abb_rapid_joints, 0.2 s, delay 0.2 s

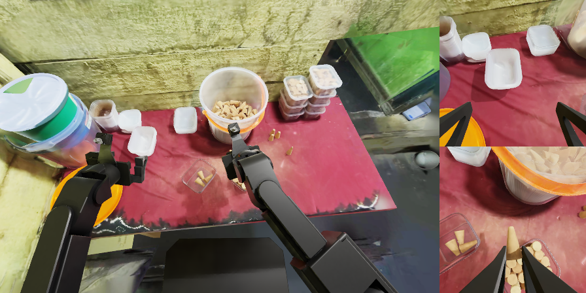R joints -2 4 35 -98 1 -16 62, 481 -26 117, 56 16 -81, 33 -94 4, 18. L joints -15 -16 7 105 17 -10 -39, 471 287 145, 78 -11 -61, -14 -99 -1, 98. Torso joints 12. Base. Camera 218 24 654, 49 0 -87, -1 -100 0
T_ROB_R: MoveAbsJ [-1.6,3.7,35.5,-97.6,0.6,-16.5,62.1], vmax, fine, tool0;
T_ROB_R: g_MoveTo 18.2;
T_ROB_L: MoveAbsJ [-15.0,-16.4,7.1,104.8,17.5,-10.5,-39.1], vmax, fine, tool0;
T_ROB_L: g_MoveTo 98.3;
Set_torso [11.9];
Set_base [0.0,0.0,0.0];

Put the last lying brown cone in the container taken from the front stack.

T_ROB_R: MoveAbsJ [-4.0,-4.9,40.6,-86.8,1.9,-14.4,61.5], vmax, fine, tool0;
T_ROB_R: g_MoveTo 11.8;
T_ROB_L: g_MoveTo 100.0;
